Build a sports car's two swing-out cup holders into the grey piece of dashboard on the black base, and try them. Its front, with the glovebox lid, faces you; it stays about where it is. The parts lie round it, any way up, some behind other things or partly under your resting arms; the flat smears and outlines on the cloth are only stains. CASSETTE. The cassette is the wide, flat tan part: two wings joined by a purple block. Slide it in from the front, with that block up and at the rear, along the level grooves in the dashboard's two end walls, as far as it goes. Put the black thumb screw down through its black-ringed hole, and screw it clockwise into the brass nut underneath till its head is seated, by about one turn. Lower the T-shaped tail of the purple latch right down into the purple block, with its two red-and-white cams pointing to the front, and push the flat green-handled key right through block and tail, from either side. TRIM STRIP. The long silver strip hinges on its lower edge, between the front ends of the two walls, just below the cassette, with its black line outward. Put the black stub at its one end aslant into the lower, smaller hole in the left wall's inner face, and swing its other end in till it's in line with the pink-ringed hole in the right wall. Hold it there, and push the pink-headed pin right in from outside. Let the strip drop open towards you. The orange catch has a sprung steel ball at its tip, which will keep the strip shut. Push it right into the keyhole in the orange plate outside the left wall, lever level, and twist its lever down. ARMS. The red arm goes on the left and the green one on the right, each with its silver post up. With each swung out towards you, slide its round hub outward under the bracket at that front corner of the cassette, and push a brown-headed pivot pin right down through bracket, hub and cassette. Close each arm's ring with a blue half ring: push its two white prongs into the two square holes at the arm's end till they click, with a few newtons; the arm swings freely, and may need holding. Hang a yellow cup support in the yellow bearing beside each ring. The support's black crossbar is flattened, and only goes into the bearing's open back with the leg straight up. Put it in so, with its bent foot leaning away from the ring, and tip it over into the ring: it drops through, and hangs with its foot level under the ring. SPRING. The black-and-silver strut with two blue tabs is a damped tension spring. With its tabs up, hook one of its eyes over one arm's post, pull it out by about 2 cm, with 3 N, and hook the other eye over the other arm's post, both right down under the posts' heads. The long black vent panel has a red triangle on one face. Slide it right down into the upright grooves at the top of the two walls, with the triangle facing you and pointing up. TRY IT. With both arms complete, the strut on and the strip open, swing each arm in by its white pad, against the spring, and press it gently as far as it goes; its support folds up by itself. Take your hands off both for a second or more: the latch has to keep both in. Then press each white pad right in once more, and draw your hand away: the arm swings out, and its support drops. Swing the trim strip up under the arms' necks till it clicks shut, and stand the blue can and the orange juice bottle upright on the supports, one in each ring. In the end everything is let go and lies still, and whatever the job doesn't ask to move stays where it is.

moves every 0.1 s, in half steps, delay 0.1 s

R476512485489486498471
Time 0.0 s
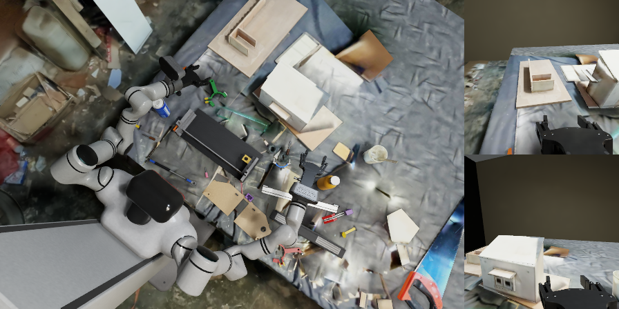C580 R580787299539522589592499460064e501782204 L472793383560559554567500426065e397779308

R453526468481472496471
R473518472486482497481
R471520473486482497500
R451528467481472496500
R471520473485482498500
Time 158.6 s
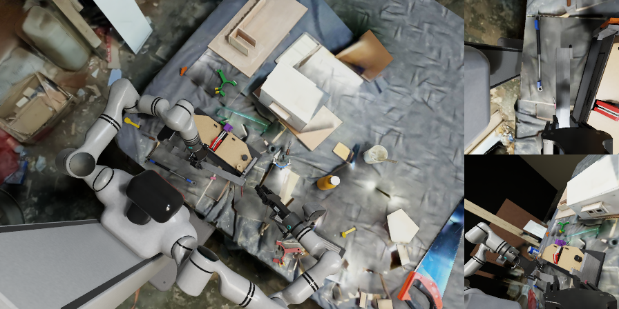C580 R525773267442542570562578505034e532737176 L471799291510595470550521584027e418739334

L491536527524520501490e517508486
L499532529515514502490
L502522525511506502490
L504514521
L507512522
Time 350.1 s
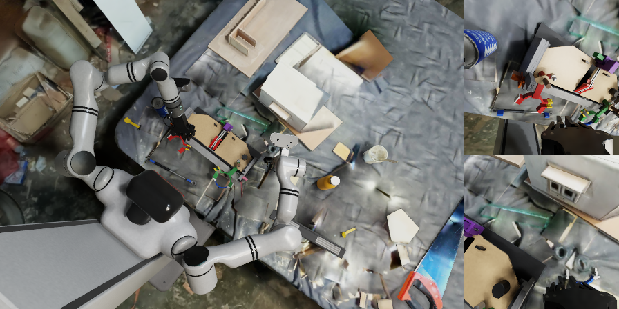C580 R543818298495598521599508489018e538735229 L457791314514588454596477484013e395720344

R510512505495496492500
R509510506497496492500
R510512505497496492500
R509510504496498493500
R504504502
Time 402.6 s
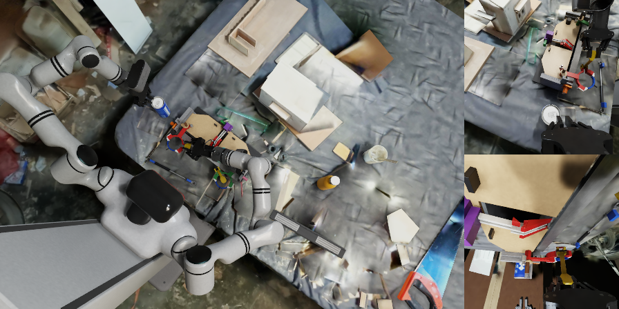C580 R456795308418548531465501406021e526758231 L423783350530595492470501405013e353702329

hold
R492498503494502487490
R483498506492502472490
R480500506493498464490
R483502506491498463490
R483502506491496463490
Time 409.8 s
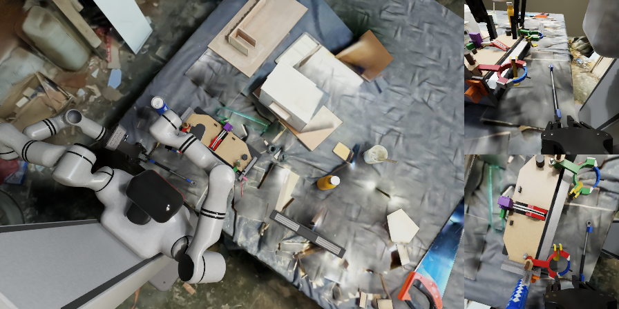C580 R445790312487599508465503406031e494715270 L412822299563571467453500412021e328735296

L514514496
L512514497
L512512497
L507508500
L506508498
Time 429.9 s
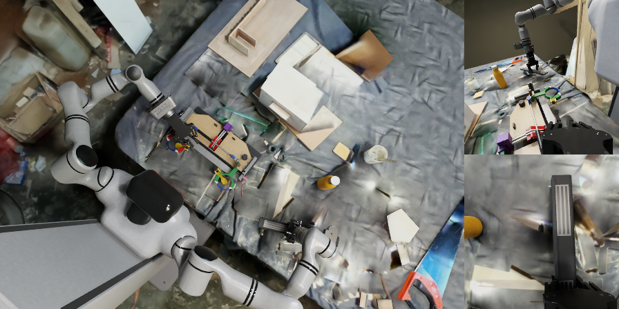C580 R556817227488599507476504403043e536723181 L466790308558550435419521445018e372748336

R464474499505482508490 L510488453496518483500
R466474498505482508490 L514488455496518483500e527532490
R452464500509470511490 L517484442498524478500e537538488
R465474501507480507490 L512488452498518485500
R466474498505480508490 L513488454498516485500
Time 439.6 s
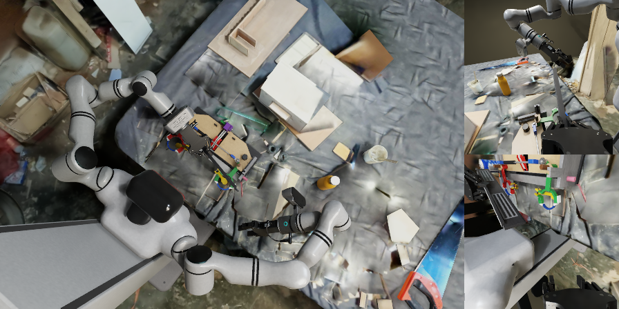C580 R511777229421559484560570461050e542719204 L481774296559556442425510434011e381742340

Re500478507 L501510539504486514490
R502496503 L502516525503492508490
L500526519503490508490
L500528522503490508490
L500522519502494506490
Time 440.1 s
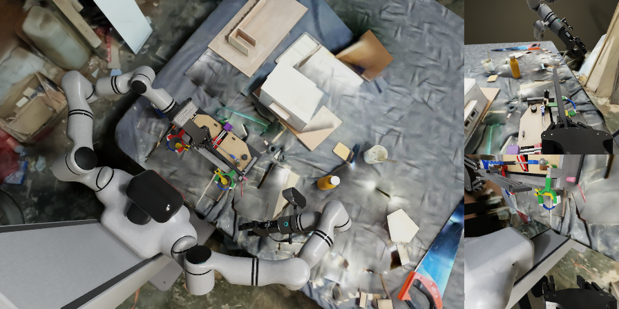C580 R512777229421560484560570461050e542716205 L481778304559564451434504425011e381737342

L501518516502494506490
Re498484508 L500516512500494504490
Re498482508 L501514509502496503490
R500500504 L502514511500496504490
L502512511500496504490
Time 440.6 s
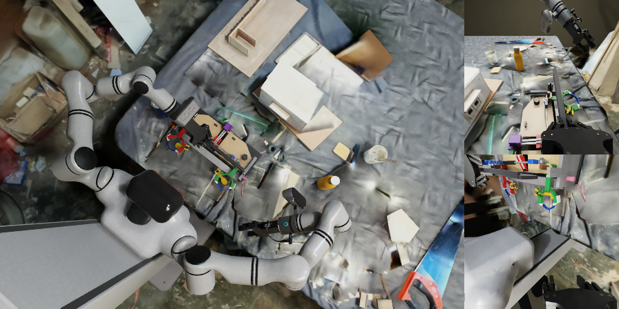C580 R512777229421560484560570461050e542714206 L481783307558567454437501422011e381737342

L501510509
L500506504
L499504503
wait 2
L503514501
L503524498
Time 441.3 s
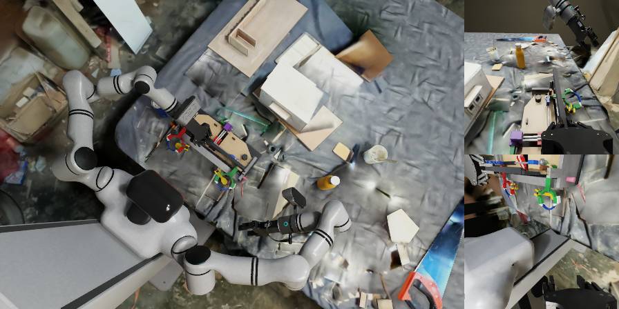C580 R512777229421560484560570461050e542714206 L481784308558568455438500421011e381737342

L502518499
L503514501
L501516502
L500514500
L499508503
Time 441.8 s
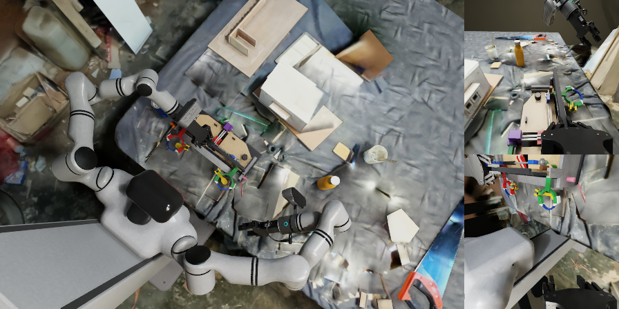C580 R512777229421560484560570461050e542714206 L481789308558568455438500421011e382739341

L498506504
L496508505503498501490
L498510504504498502490
L501512502504500507490
L500516500505500508490
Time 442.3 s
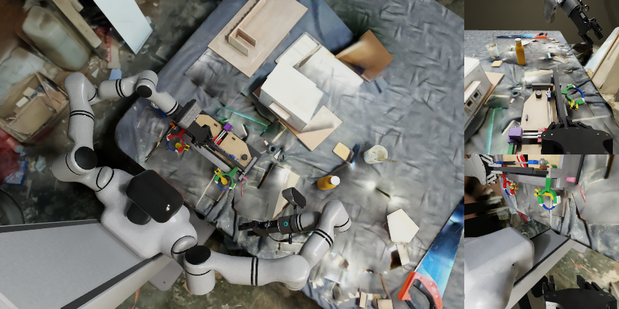C580 R512777229421560484560570461050e542714206 L481790308557569456439501421011e381740341

L500510500505500504490
hold
hold
hold
L498508501
L500516500
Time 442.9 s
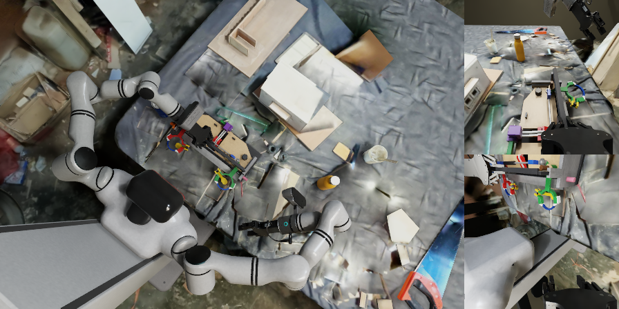C580 R512777229421560484560570461050e542714206 L481792308556571458439501421011e383739342

L500518500497500499490
L501516502
L500512500
L502514499
L502516499
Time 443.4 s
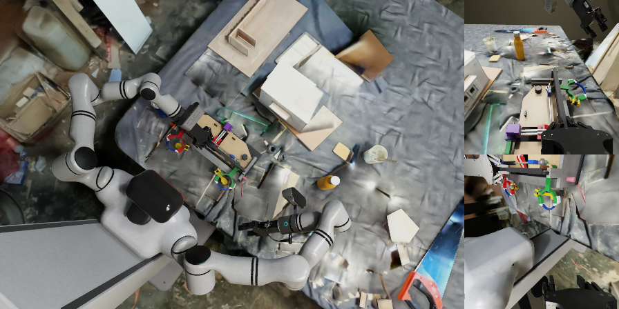C580 R512777229421560484560570461050e542714206 L481796308556571457439500421011e383741341

L502512499
L500506500
L500504500
L500504500
L500504500
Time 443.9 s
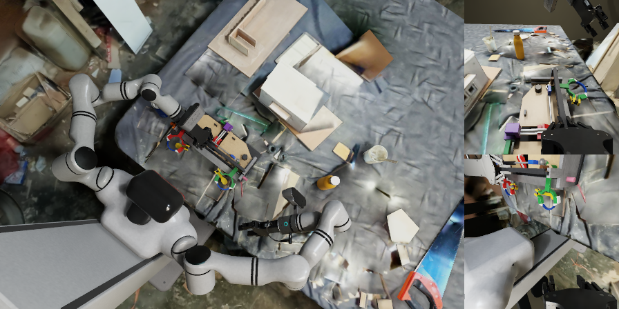C580 R512777229421560484560570461050e542714206 L481797308556571457439500421011e383742341

L500504500
L500504500
L500504500
L500504500
L500504500
L500504500
L500504500
L500504500
L500504500
L500504500499500498514
L500504500499500498509
L500504500500500500507
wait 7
L486482511
L470462524
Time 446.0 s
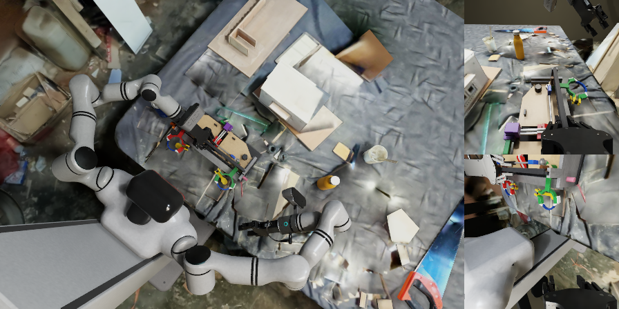C580 R512777229421560484560570461050e542714206 L481797308556571456438500421020e382742341

R497516525504504495460 L466458529
R495534551510508489460 L467466523499498503500
R493536556512510490463 L471472518
R493536556512510490482 L457476518500490507500
R494538558512510490500 L439482520500482514500
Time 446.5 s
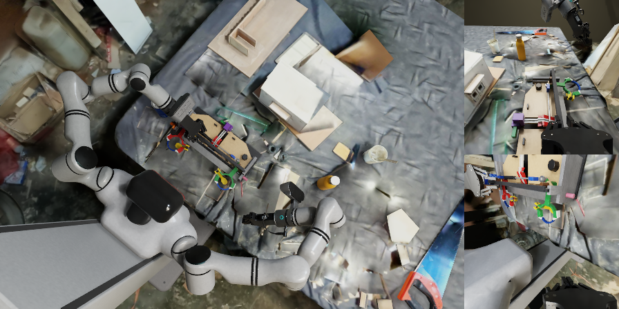C580 R511784238425566492563568462002e542714205 L473788314556571457440499420020e375736341

R493536556513510491500 L439486523501482516500
R492538555512510490500 L439492523502480518500
R492538558512510490500 L435498520502480518500
R492536555512510490500 L437500521502482515500e457472485
R494538554511510491500 L439514520501482516480
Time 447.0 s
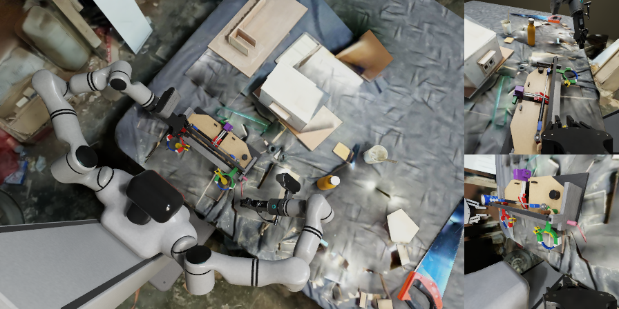C580 R509794253431572507566566463000e542716204 L458786318551579467455492411020e364726339

R493540556512510490500 L439530520502482518480
R493540556512510490500 L441534519501482516490
R494536542509508492500 L446540516501484513500
R493534530507506496500 L449548516501484513500
R493534526505504497500 L448552515501484516500
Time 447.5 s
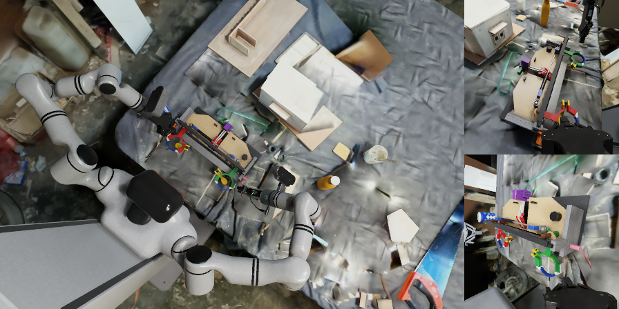C580 R507803266439576520568564464000e542719204 L444794323545586475470488405000e355723335

R495524515 L464532511499488510500
R494522506 L474530507500492507500
R495526503 L474536507502492506500
R497526502 L472538504500492507500
R497522502 L478530502500492507500
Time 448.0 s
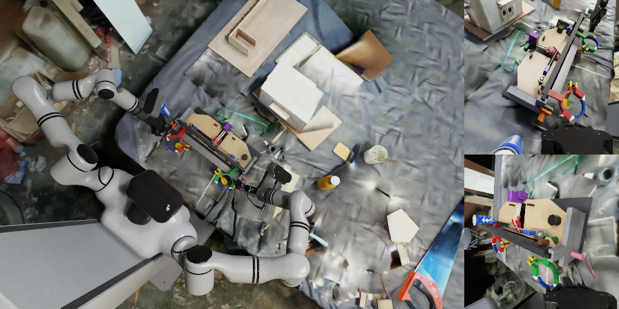C580 R506810269440577522568564464000e542723206 L435804325539590480480487403000e351724332

R498514501 L488516500500496504500
R500506500 L499514498
L501518497
L502518496
L502514496
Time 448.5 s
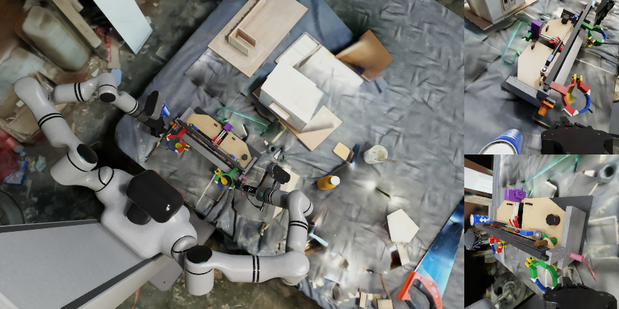C580 R505812270440577522568564464000e542725206 L433809325537591481483486402000e351726332

L501514497
L501514497
L501514497
L501508497
hold
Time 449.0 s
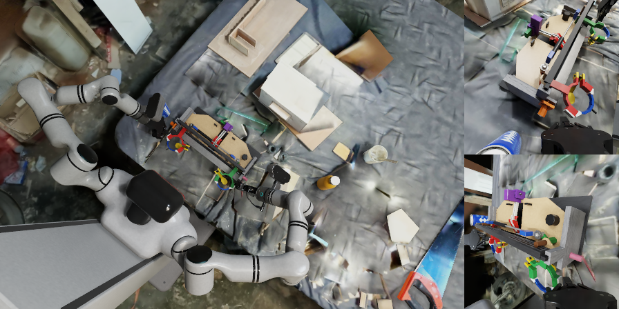C580 R505812270440577522568564464000e542725206 L434812325537591481483487402000e351728332

hold
hold
R481500496 L510502482494492494500
R460500493 L522502464488484489500
R451500501 L527502461483480485500
R453498511 L530500464481478481500
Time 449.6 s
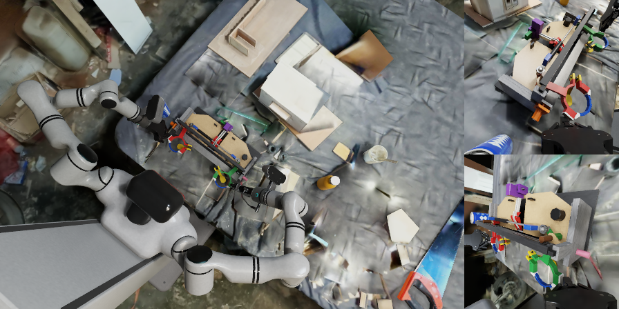C580 R500812269440577522568564464000e542724206 L437813320543588479490482402000e349731330

R455496526 L533500467480474480500
R455496534503500501500 L537500469480474480500
R460498542514508503500 L539500472480476480500
R465498546523516507500 L542498476479476478500
R475500547528524511500 L543498477479474478500
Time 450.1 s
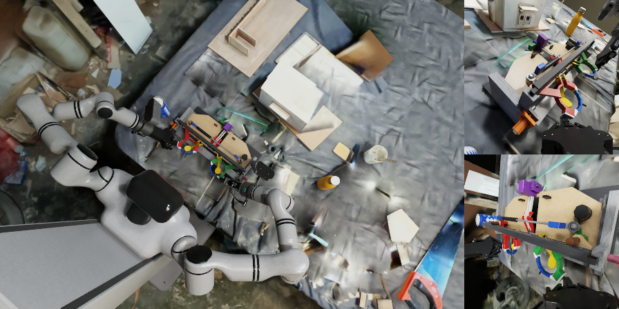C580 R490813277440575529566566465000e542726206 L446813313563574477506466406000e343741321

R479498549529526512500 L545496478478474481500
R484498549529526512500 L549492483478474481500
R487496551529526512500 L549490488479474478500
R493492552529528515500 L547492496479474478500
R496488553529528515500 L547492503480474480500
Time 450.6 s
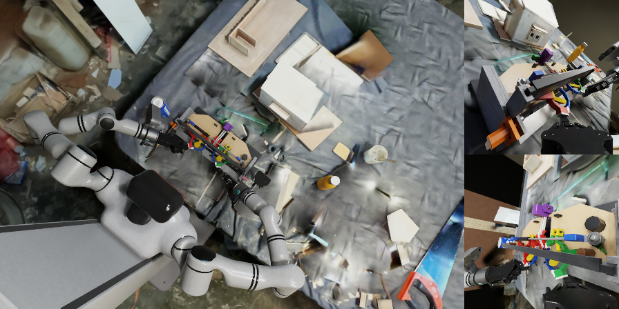C580 R486813289444558560553580472000e538739194 L457812309580557481518447417000e342753311

R497492533515518509500 L531494504488484489500
R500494522512512507500 L526494507488486489500
R503490524513510506500e470544479 L527496513487484487500
R501494521510512508500 L526496512487484487500
R502496515507506503500 L522496512491486489500
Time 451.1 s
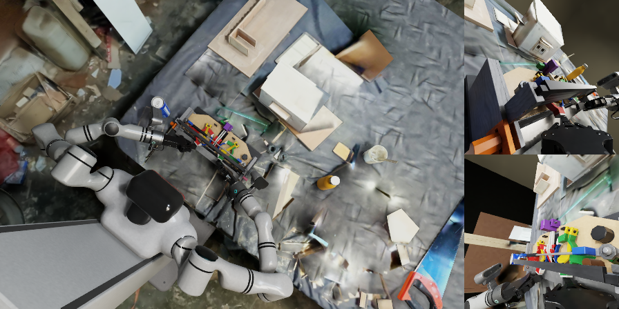C580 R486811297450544575544587478000e531752187 L465811310588545487523434428000e344762303

R504496514 L518496513492488491500
R506496513 L514496510493492493500
R507494515 L512496511495494496500
R510494515 L510498512
R508494512 L506498510
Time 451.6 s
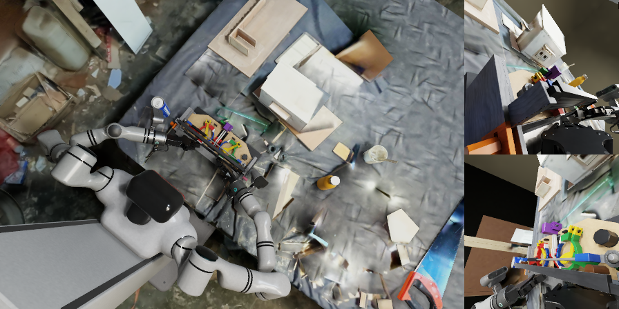C580 R487811299451542576543588479000e529755188 L469811312592539491524429434000e346766299

R504496507 L508498512
R500496504 L509498513
R500496504 L508498512
R502496503 L504498507
R502496503 L502498506
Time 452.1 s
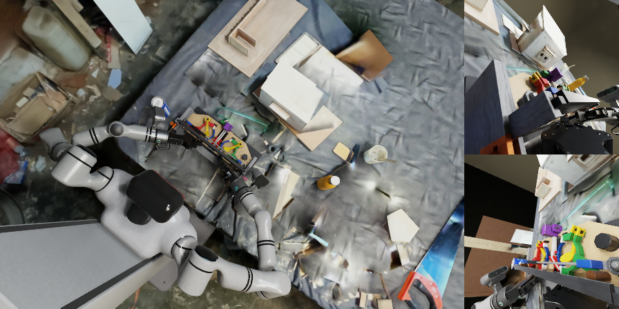C580 R487811300451542576543588479000e530755189 L470811313592539491524429434000e347767301

R502496503 L500498504
R501496502 L500498504
R501496502 L500498504
R500496504 L500498504
R500496504 L500498504
R502496503 L500498504
R501496502
R501496502
R502496503
R502496503
R499496498 L497500499
R497498495 L495500496
R496498490 L490500492
R495498489 L490502488
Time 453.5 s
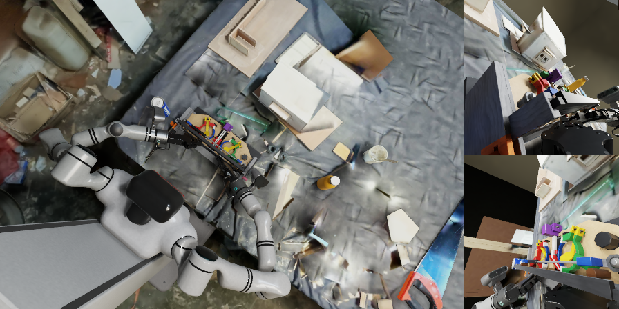C580 R487810299451542576543588479000e529755188 L470810314592539492524429434000e347766300

R492498488 L488504484
R491500487 L488504481
R491500487 L489504479
R495500492 L492504484
R498498497 L495504489
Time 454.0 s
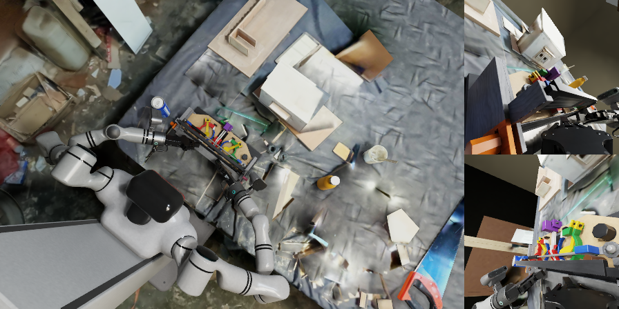C580 R485810297451542576542588479000e528755185 L468810312592538493524429434000e345766297

L498504489
L498504489
L498504489
L498504489
L499502491
L497502492
L498502494
L498502494
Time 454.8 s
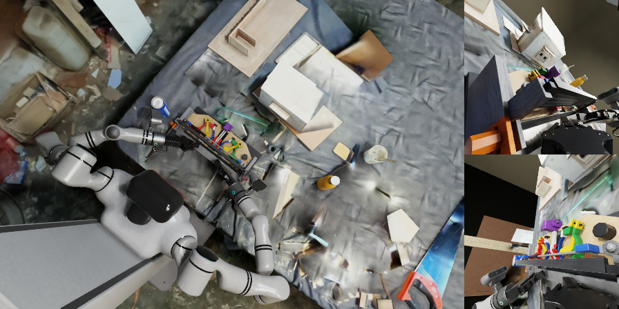C580 R485810296451542576543588479000e528754185 L468810311592539493524429434000e345766297

L498502494
L498502494
L498502494
L500502496
L500502496
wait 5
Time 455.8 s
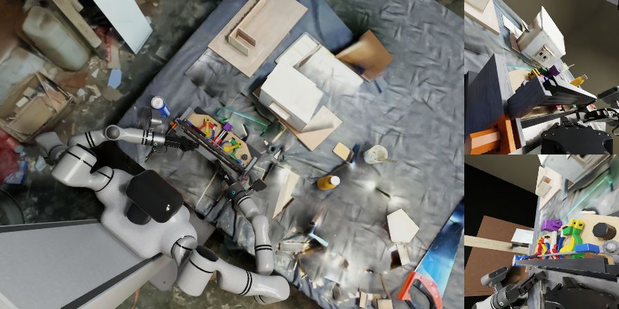C580 R485810296451542576543588479000e528754185 L467810311592539492524429434000e345766297

hold
hold
hold
hold
hold
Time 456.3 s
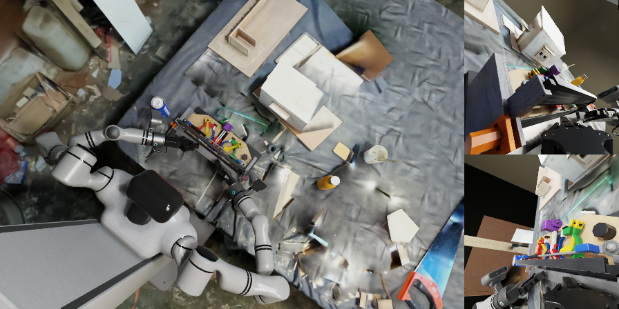C580 R485810296451542576543588479000e528754185 L467811311592539492524429434000e345766297

hold
hold
R504500507 L504500507
R508502512 L509500511
R510502512 L509498511
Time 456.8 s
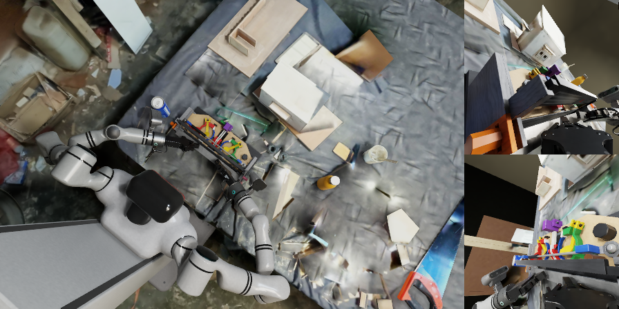C580 R485811297451542576543588479000e529754186 L468811311592539492524429434000e345766297

R506498513 L509498511
R507496515 L508498512
R507496515 L510498512
R507496515 L510498512
R504496510 L505498508
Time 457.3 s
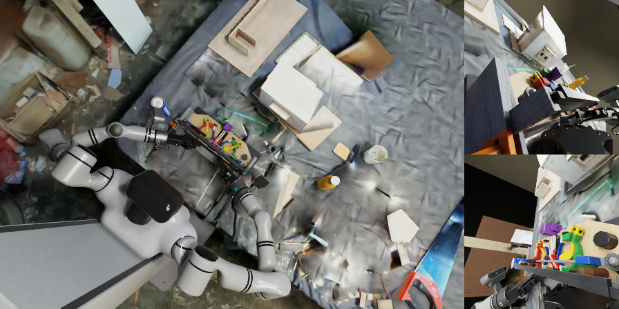C580 R487811299451542576543588479000e530755188 L470811313592539491524429434000e347766300

R502496506 L502498506
R503498505 L502498506
R503498505 L502498506
R503498505 L500498504
R502498503 L500498504
R502498503 L500498504
L500498504
L500498504
L500498504
L500500504
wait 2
R496500493 L492500495
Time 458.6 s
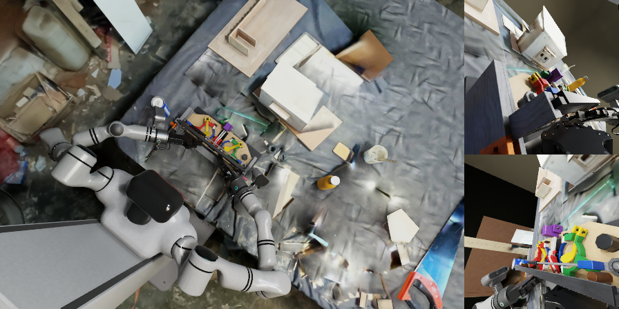C580 R487810300451542576543588479000e530754189 L470811314592539491524429434000e347766301

R492502484 L488500489
R490492473494496499500 L480488484502504503500
R492484469491492496500 L476478482507510507500
R497468466485484491500 L469464484515516512500
R499460461477480491500 L466454484518522517500
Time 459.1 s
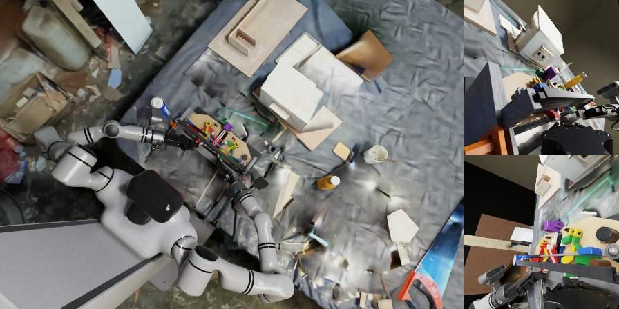C580 R485807296449546573543587476000e532749187 L466807311590542489524431431000e344762302

R503472475487486491500 L479472492512516511500
R504494491497494495500 L490498499508506505500
R497502495 L496504498
R497502495 L498502497
R497504495
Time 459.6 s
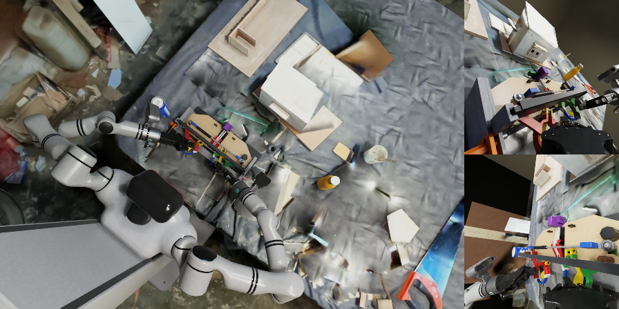C580 R486803292446553565549583473000e538738191 L463802310587548486522438425000e341754309

R497504495
R497502495
R498502497
R498502497
R497502495
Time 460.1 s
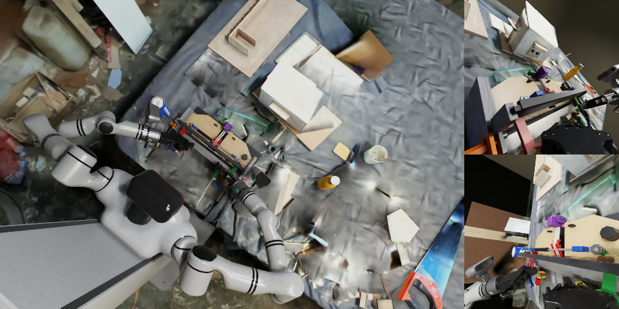C580 R486803292446553565548583473000e538738191 L463802309587548485522438425000e341754309

R498502494
R498502497
R498502497
R498502497
R500502496
R470496493505500504500
R440488491509500511500
R420484487511498514500
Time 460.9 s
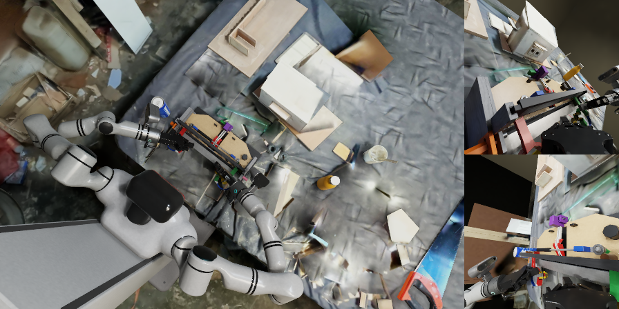C580 R482802292445550567547585475000e537739189 L463802309586548485522438425000e341754309

R452492492507498507500
R451500491507498507500
R438502492511500510500
R419502488510498515500
R449500495506500510500
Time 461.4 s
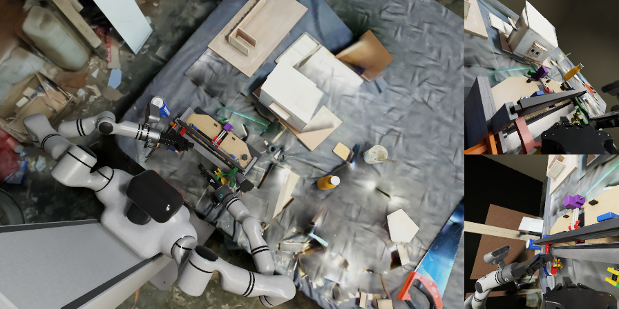C580 R467801290441539571539590484000e531749185 L463802309586548485522438425000e341754309

R455516496507500507500
R447534496510500508500
R444534493506500510500
R477530508494510499500
R507534522486516485500
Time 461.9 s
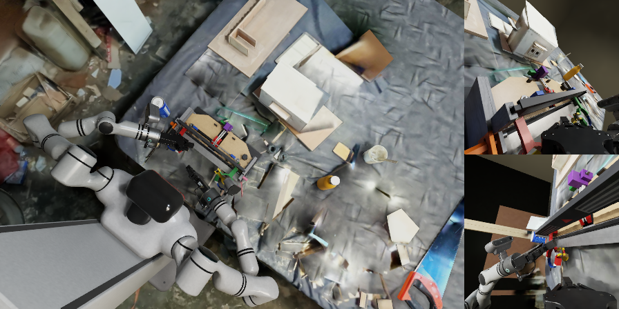C580 R456807290440531574533593487000e522761185 L463802309586548485522438425000e341754309

R528530529487518475500
R539528532486518471500
R540524533484518472500
R533520529486516478500
R515516519489512486500e495502551
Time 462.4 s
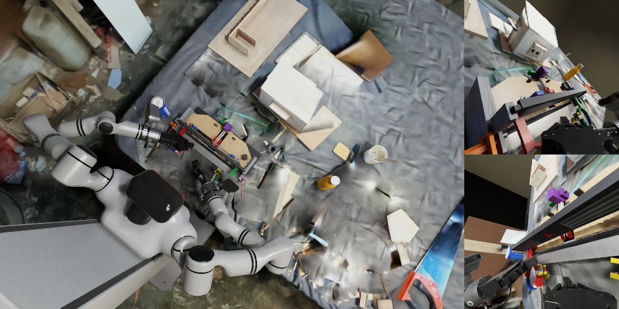C580 R464815298463552577547582467000e536749211 L463802309586548485522438425000e341754309

R500516512491506494500
R494512513494502499500
R496512512498502497500e490522499
R498510511e488528489
R496514505
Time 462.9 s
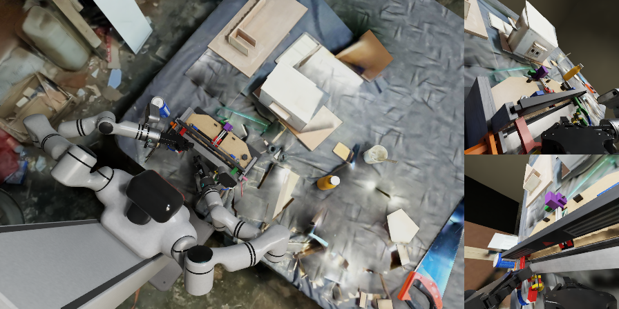C580 R466819302470558576551577461000e534751219 L463802309586548485522438425000e341754309

R498512508497502499500
R496510509
R494506506499500498500e489524486
R497502502e492522479
R494504494
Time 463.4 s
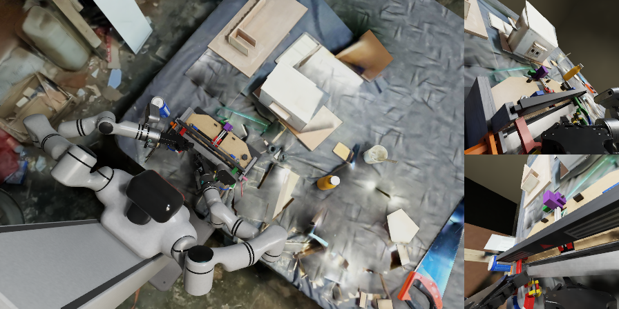C580 R466821304473560575551575459000e532755218 L463802309586548485522438425000e341754309

R494500499
R494498499
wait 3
R493510514
R489518531
R489504528
